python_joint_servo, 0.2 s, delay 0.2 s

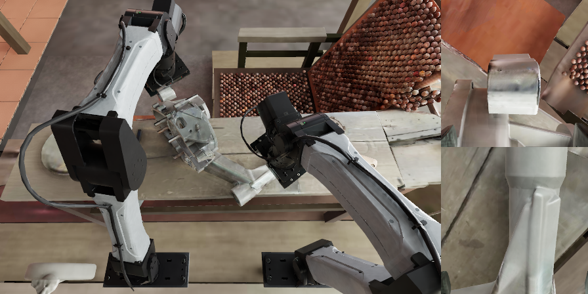R joints 21 75 57 -59 5 74, 245 -123 119, 24 -1 -97, -78 -59 -19, 81. L joints -9 117 115 -71 -14 -45, 455 166 179, 32 19 -93, 60 -80 5, 70. Camera -7 6 696, 46 1 -89, 0 -100 -1
right.servo_j([0.374, 1.306, 0.992, -1.034, 0.095, 1.296])
right.gripper.move(0.081)
left.servo_j([-0.161, 2.041, 2.009, -1.245, -0.239, -0.784])
left.gripper.move(0.070)

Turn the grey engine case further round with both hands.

right.servo_j([0.391, 1.359, 0.925, -0.942, 0.089, 1.337])
right.gripper.move(0.080)
left.servo_j([-0.113, 2.142, 2.106, -1.261, -0.191, -0.721])
